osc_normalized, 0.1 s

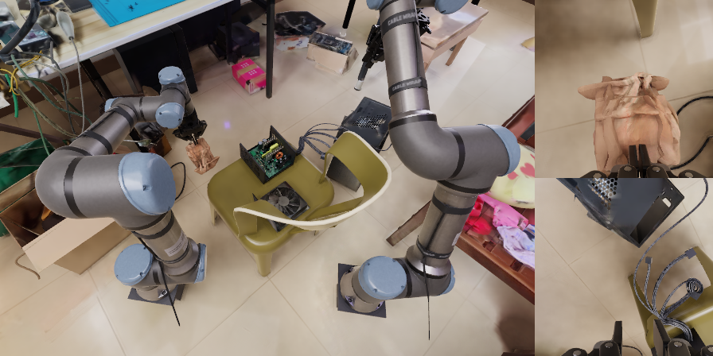R 636 -333 656, -6 29 -96, -98 -19 0, 30. L 504 287 358, -3 -3 -100, -48 88 -1, 5. Camera -187 -35 1225, 52 2 -85, 5 -100 1

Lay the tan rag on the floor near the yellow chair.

[0.000, 0.000, 0.000, 0.000, 0.000, 0.000, 0.31, 0.003, -0.063, -0.216, -0.014, 0.030, -0.014, 1.00]
